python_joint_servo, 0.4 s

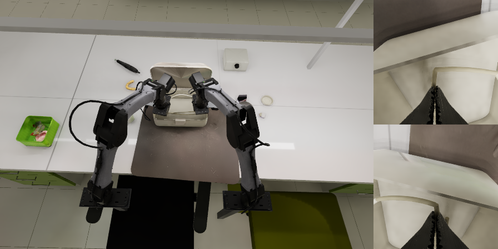R joints 27 129 109 -59 0 106, 428 -92 64, 16 8 -98, -97 -17 -17, 4. L joints -29 128 106 -57 0 -106, 419 76 62, 17 -10 -98, 95 -23 19, 4. Camera -145 -26 971, 47 -1 -88, 2 -100 2
right.servo_j([0.470, 2.248, 1.897, -1.032, 0.000, 1.852])
right.gripper.move(0.004)
left.servo_j([-0.509, 2.229, 1.853, -0.992, 0.002, -1.847])
left.gripper.move(0.004)

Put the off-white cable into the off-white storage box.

right.servo_j([0.471, 2.259, 1.833, -0.948, -0.001, 1.852])
right.gripper.move(0.000)
left.servo_j([-0.502, 2.223, 1.776, -0.919, 0.001, -1.842])
left.gripper.move(0.000)
